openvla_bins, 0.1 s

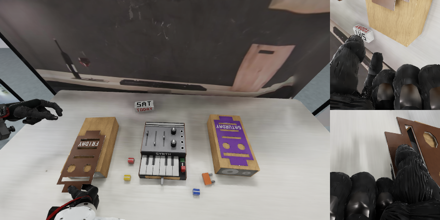R -324 266 483, -69 -53 49, -1 -67 -74, 0, tips 4 -135 176, -4 -155 177, -4 -125 121, 9 -128 111, 20 -126 100. L -414 24 527, 94 12 32, -28 -27 92, 22, tips 4 124 185, -2 164 183, 1 124 124, 13 124 111, 23 124 101. Camera 613, -1 -67 -74

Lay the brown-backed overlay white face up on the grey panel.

128 129 128 128 128 128 0 128 128 128 128 128 128 128 128 128 128 128 128 128 128 128 128 128 128 128 128 128 71 128 128 128 128 128 128 128 128 128 128 128 128 128 128 128
